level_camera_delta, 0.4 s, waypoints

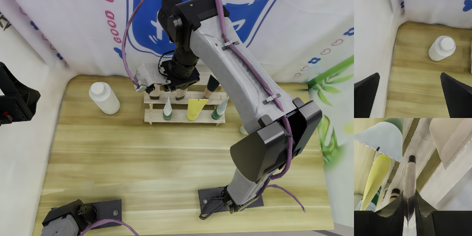R 46 489 263, -19 98 -9, -44 -1 90, 12. L -310 348 157, -8 55 83, 99 -1 10, 87. Camera 663, 6 95 31, 100 -6 0

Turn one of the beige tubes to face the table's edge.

R503478499501538501488 L500500500
